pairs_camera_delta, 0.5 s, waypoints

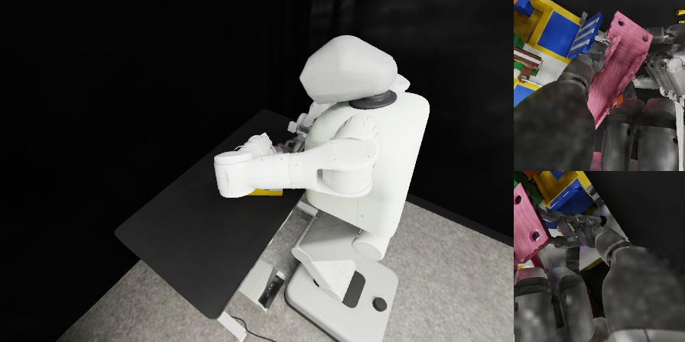R 116 -90 1206, -86 22 45, 2 -88 48, 6, tips -39 -89 191, -40 -102 193, -24 -79 96, -4 -83 91, 16 -88 80. L 97 -76 1129, 3 -30 95, 96 27 5, 37, tips -46 72 198, -46 119 198, -25 76 100, -5 79 94, 14 83 85. Camera 935, 0 -67 -74

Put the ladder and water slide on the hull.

R: position x=+0 y=+0 z=+0 grip=-6 thumb thumb_x=+0 thumb_y=+0 thumb_z=+0 index index_x=+0 index_y=+0 index_z=+0 ring ring_x=+0 ring_y=+0 ring_z=+0 little little_x=+0 little_y=+0 little_z=+0 | L: position x=+0 y=+4 z=+4 rotation rx=+0.0 ry=+0.1 rz=+0.0 grip=-17 thumb thumb_x=+0 thumb_y=+0 thumb_z=+0 ring ring_x=+0 ring_y=+0 ring_z=+0
